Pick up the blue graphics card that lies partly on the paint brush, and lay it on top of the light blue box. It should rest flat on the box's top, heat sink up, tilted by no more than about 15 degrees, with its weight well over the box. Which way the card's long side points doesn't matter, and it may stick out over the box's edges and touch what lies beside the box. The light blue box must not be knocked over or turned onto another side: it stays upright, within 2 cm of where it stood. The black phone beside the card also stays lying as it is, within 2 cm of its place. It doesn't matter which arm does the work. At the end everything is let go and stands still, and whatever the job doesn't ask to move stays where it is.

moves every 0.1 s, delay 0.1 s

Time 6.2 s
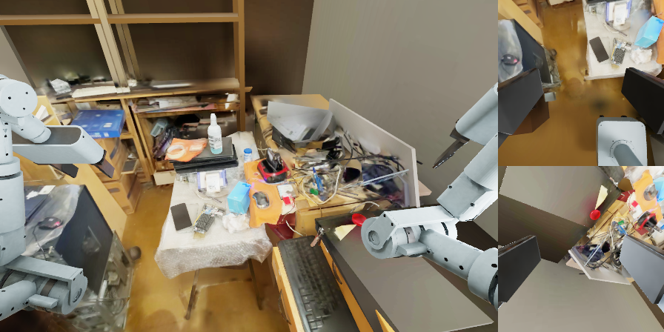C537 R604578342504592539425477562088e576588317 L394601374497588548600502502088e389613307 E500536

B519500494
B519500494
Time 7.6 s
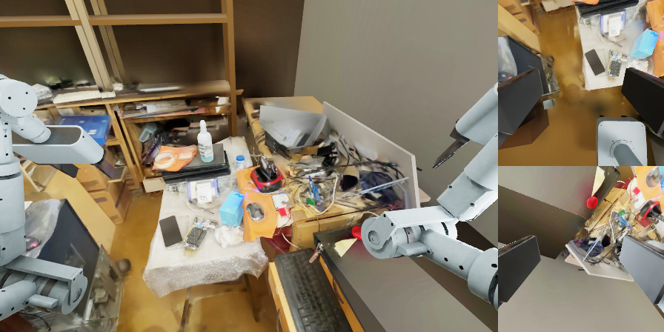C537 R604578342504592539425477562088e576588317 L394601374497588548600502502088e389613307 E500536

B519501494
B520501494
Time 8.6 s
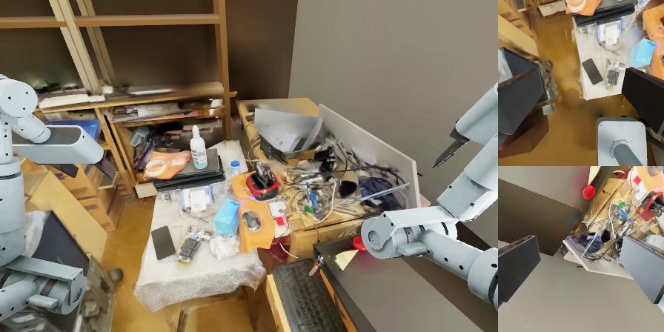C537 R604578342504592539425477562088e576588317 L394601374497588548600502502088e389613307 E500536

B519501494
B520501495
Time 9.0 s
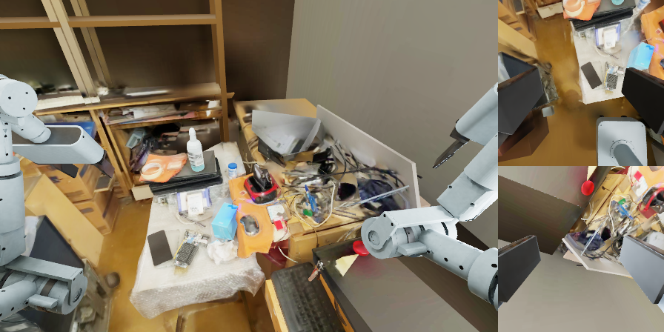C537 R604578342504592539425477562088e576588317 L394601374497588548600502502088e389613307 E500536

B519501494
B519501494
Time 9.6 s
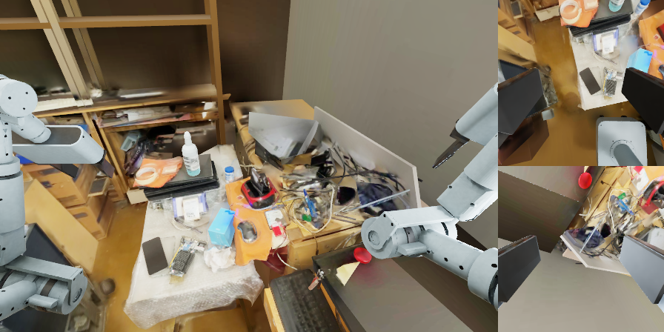C537 R604578342504592539425477562088e576588317 L394601374497588548600502502088e389613307 E500536

B520501495
B519500494
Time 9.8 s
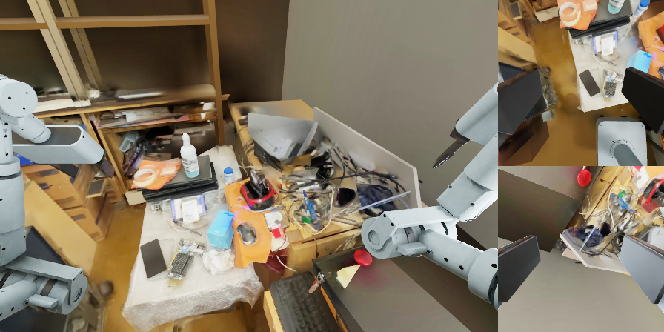C537 R604578342504592539425477562088e576588317 L394601374497588548600502502088e389613307 E500536

B519500494
B519500494
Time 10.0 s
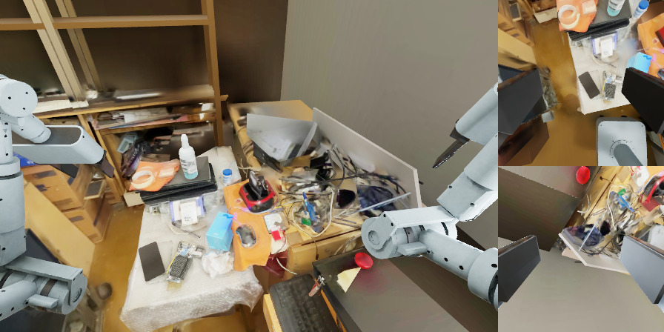C537 R604578342504592539425477562088e576588317 L394601374497588548600502502088e389613307 E500536

B519501494
B519501494
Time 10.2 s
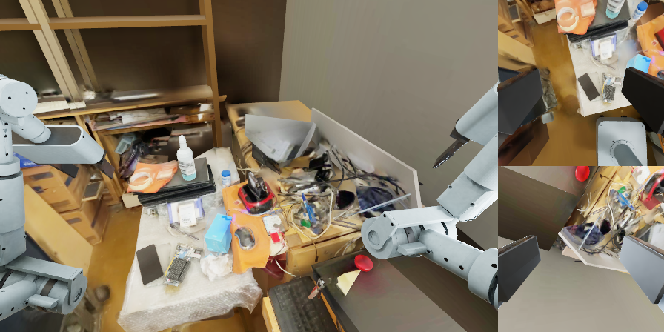C537 R604578342504592539425477562088e576588317 L394601374497588548600502502088e389613307 E500536

B519501495
B519501495
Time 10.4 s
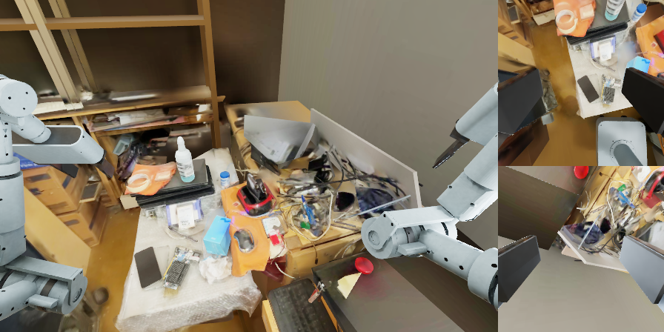C537 R604578342504592539425477562088e576588317 L394601374497588548600502502088e389613307 E500536

B520501495
B520501494
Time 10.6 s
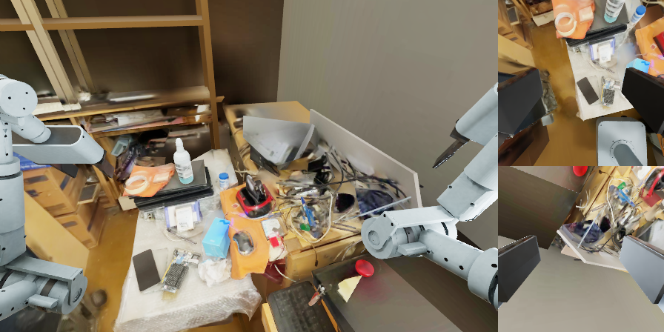C537 R604578342504592539425477562088e576588317 L394601374497588548600502502088e389613307 E500536

B520501494
B520501494
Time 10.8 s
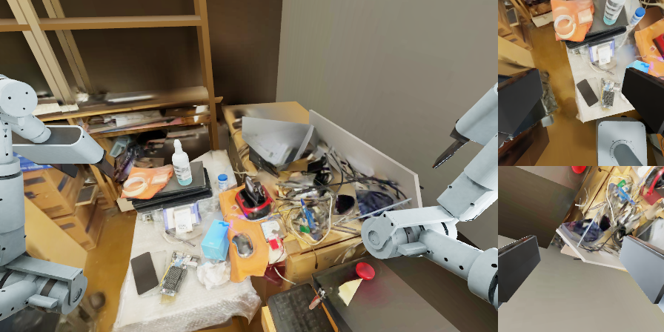C537 R604578342504592539425477562088e576588317 L394601374497588548600502502088e389613307 E500536

B519501495
B519501495
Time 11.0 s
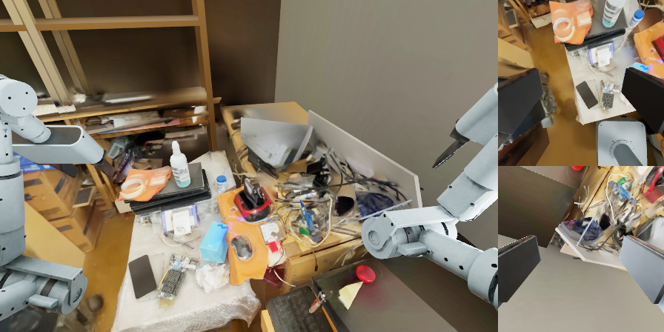C537 R604578342504592539425477562088e576588317 L394601374497588548600502502088e389613307 E500536

B519501495
B514500496
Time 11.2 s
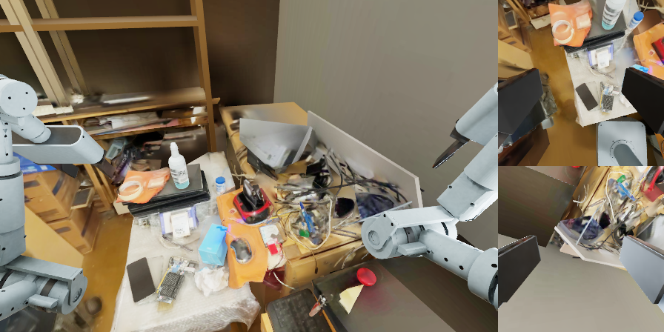C537 R604578342504592539425477562088e576588317 L394601374497588548600502502088e389613307 E500536

B510500497
B505500498
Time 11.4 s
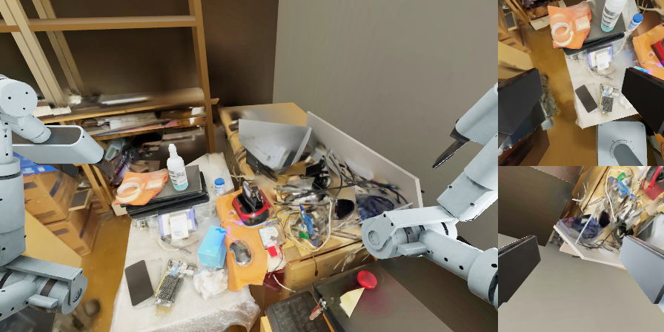C537 R604578342504592539425477562088e576588316 L394601374497588548600502502088e389613306 E500536

hold
hold
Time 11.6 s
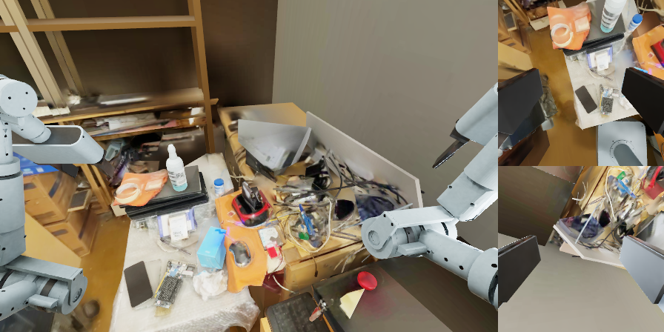C537 R604578342504592539425477562088e576588317 L394601374497588548600502502088e389613307 E500536

hold
hold
L503506498499500500484
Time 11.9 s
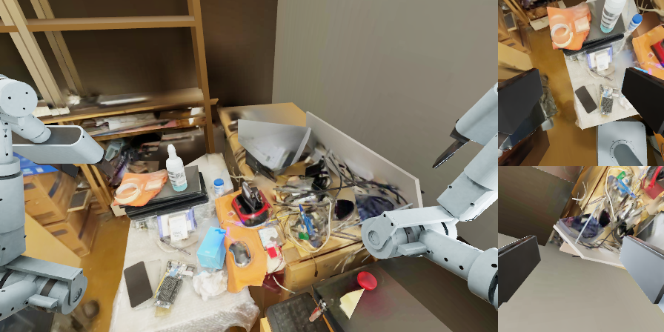C537 R604578342504592539425477562088e576588317 L394601374497588548600502502088e389613306 E500536

L507512496499500500484
L515525492497501501495
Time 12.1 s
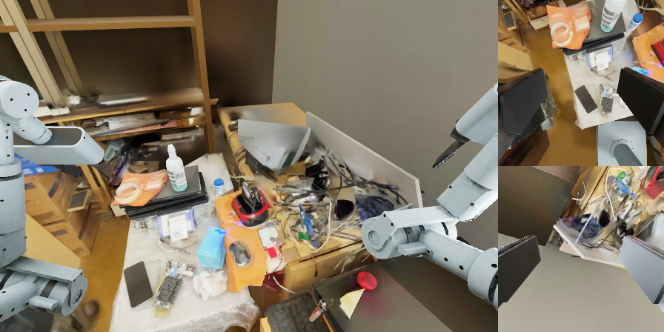C537 R604578342504592539425477562088e576588317 L394602374497588548600502502076e389614306 E500536

L522536489495502501500
L527545487492503501500
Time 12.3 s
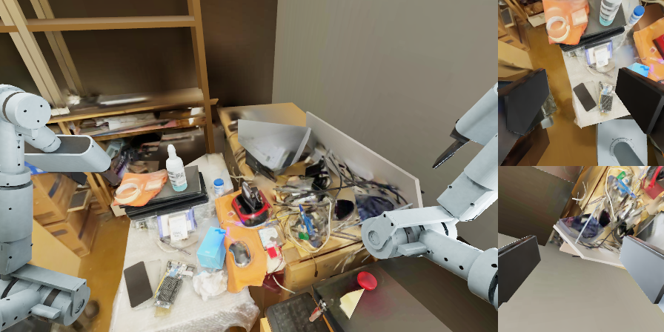C537 R604578342504592539425477562088e576588317 L398608372497589545600503501073e391618304 E500536

L529550485490504502500
L529552484489504502500
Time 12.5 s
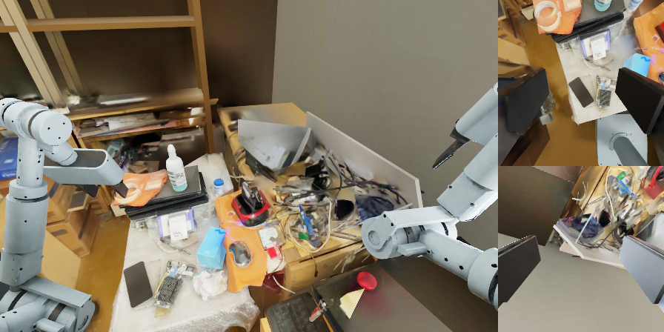C537 R604578342504592539425477562088e576588317 L405620368497592538600504498073e395624299 E500536

L529553485489504502500
L528553485488505502500
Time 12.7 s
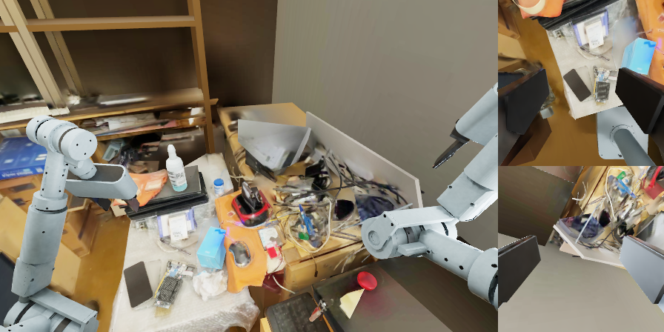C537 R604578342504592539425477562088e576588317 L410628366497594533600505495073e397627297 E500536

L528554484488505502500
L525552486489504503500
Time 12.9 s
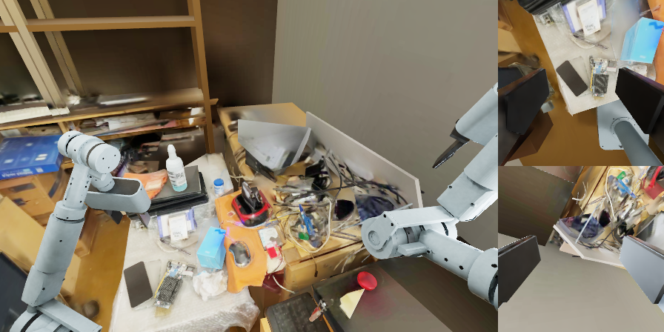C537 R604578342504592539425477562088e576588317 L417642362496597523599506490073e400632293 E500536

L525554486488504503500
L523555487489504502500
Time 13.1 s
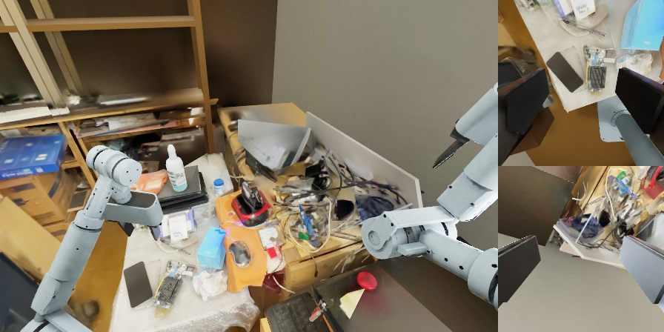C537 R604578342504592539425477562088e576588317 L421651360495598517599508487073e402634290 E500536

L521556487490503502500
L517557488491503502500
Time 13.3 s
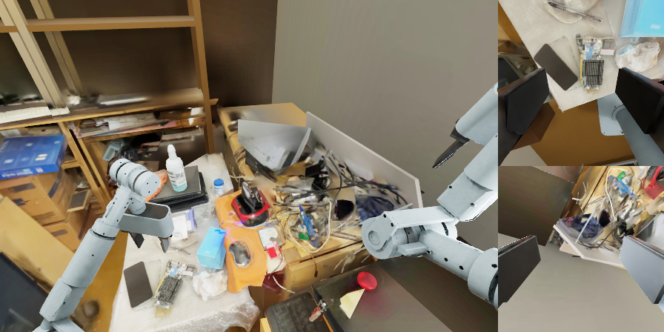C537 R604578342504592539425477562088e576588317 L426662358493599509598508484073e404637287 E500536

L514555490493503501500
L509547493496501501500
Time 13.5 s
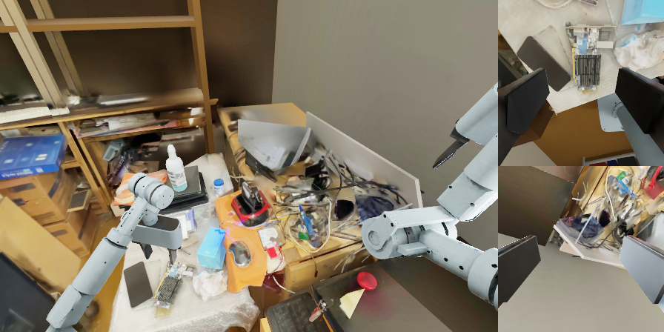C537 R604578342504592539425477562088e576588317 L430674356493600504598508482073e405639284 E500536

L504538495e490508489
L501523497e488504494
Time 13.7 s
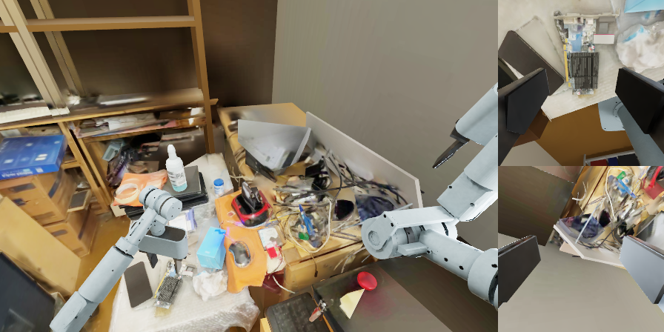C537 R604578342504592539425477562088e576588317 L432683355492600502598508481073e405641282 E500536

L498512499
L499505500
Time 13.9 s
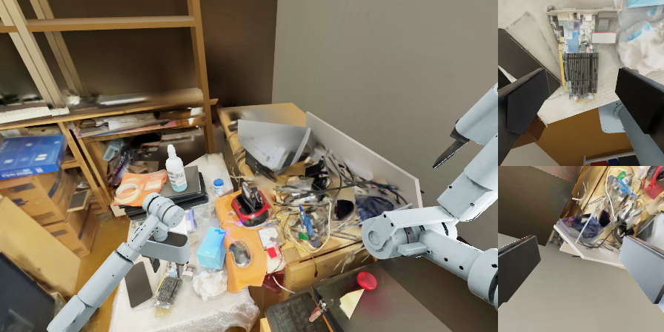C537 R604578342504592539425477562088e576588317 L432688355492600501598508481073e403642281 E500536

hold
hold
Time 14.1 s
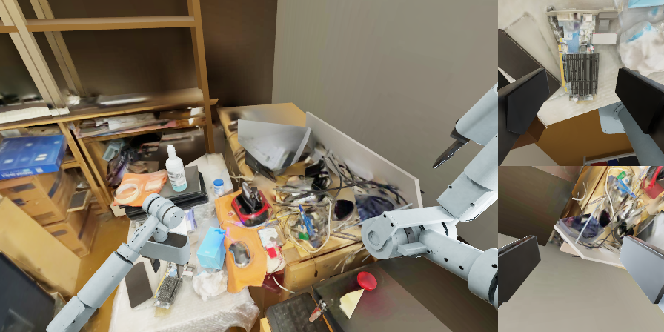C537 R604578342504592539425477562088e576588317 L432688355492600502598508481073e403642281 E500536

hold
L499507499
L499513498499500500500
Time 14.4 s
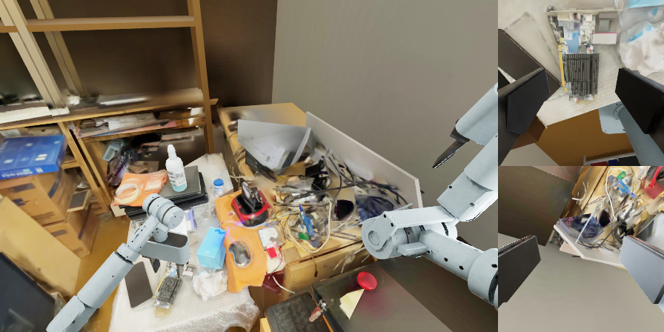C537 R604578342504592539425477562088e576588317 L432689355492600502598508481073e403642281 E500536

L499521497498499501500
L499525498498499502500
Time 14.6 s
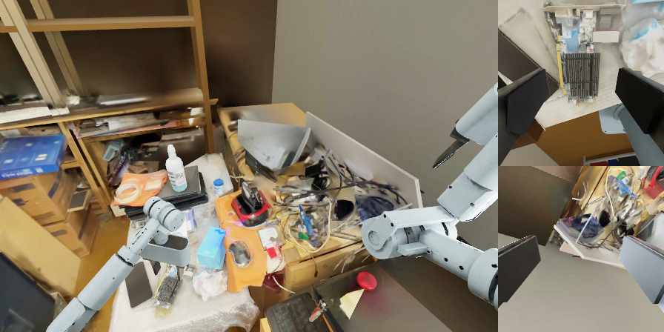C537 R604578342504592539425477562088e576588317 L432692354492600501598508481073e403642280 E500536

L498527497
L497526497498500501500
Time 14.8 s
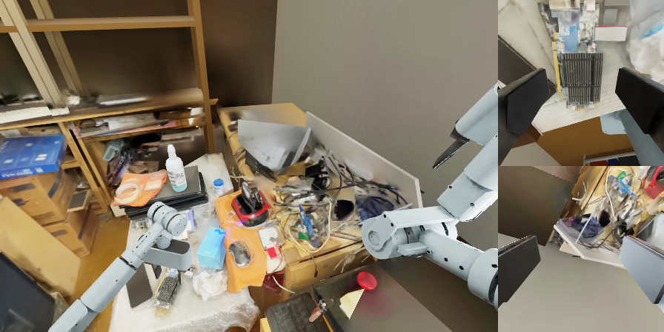C537 R604578342504592539425477562088e576588317 L432698354491600499598509481073e403643279 E500536

L497523497e494501499
L498518499
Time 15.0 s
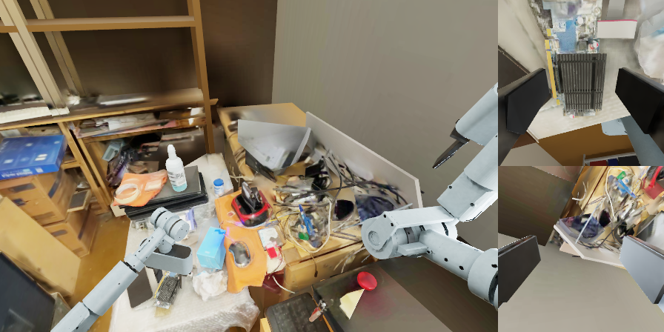C537 R604578342504592539425477562088e576588316 L431703354490600498598509481073e402643278 E500536

L498513499
L499509499
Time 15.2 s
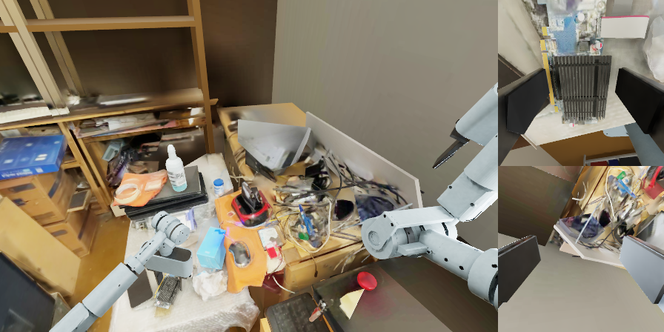C537 R604578342504592539425477562088e576588317 L431706354490599498598509481073e401644278 E500536

L499504499
L499502499
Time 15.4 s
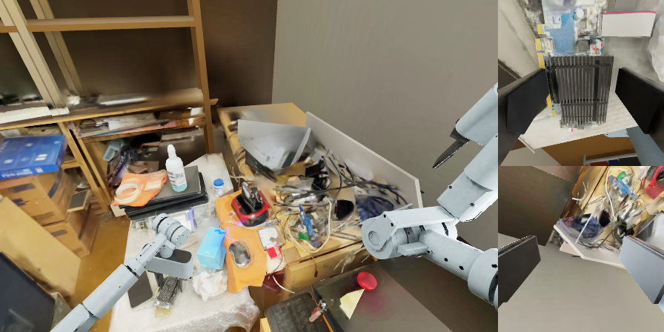C537 R604578342504592539425477562088e576588316 L431708353490599498598509481073e401644278 E500536

L500501500500500500495
L500500500500500500495
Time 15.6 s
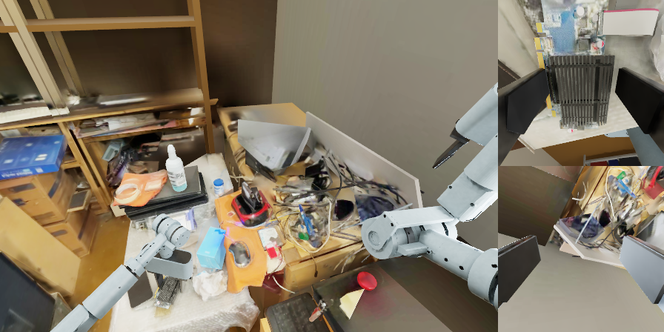C537 R604578342504592539425477562088e576588316 L431708353490599498598509481072e401644278 E500536

L500500500500500500489
L500500500500500500489
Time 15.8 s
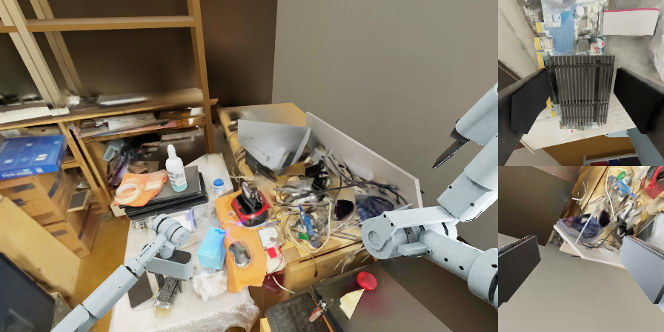C537 R604578342504592539425477562088e576588316 L431708353490599498598509481067e401644278 E500536

L500500500500500500489
L500500500500500500489
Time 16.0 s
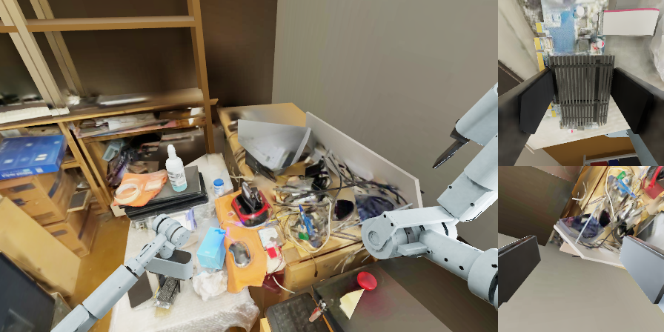C537 R604578342504592539425477562088e576588316 L431708353490599498598509481059e401644278 E500536

L499500500500500500489
L499500500500500500495
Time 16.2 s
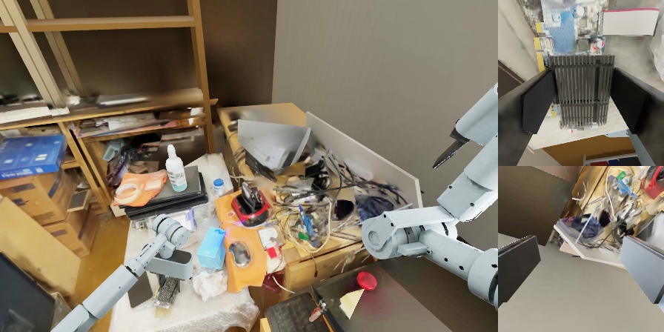C537 R604578342504592539425477562088e576588316 L431708353490599498598509481058e401644278 E500536

L500500500500500500495
L500500500500500500495
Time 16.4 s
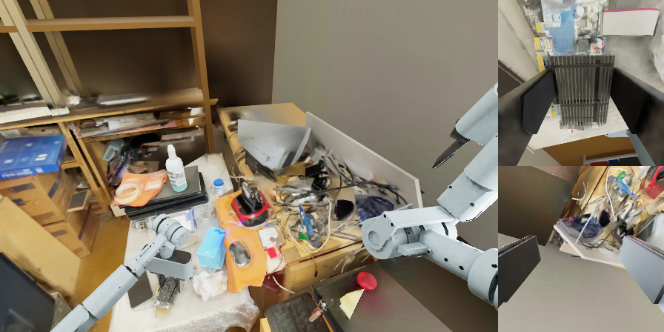C537 R604578342504592539425477562088e576588316 L431708353490599498598509481058e401644278 E500536

L500500500500500500505
hold
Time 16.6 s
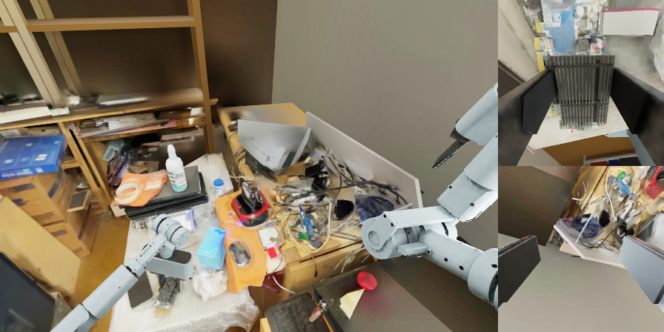C537 R604578342504592539425477562088e576588316 L431708353490599498598509481058e401644278 E500536

hold
L498494498
L497487497
L495473496
